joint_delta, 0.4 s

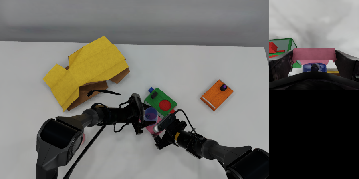R joints 28 112 -38 -26 -16 19, 305 -70 75, 44 42 -79, -67 74 1, 74. L joints -25 128 -63 76 -46 -36, 353 -23 114, 20 -85 -49, 97 23 -2, 55. Camera 37 43 1065, 41 0 -91, 2 -100 1

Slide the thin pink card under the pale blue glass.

R406509464273487645459 L481548375566530391459
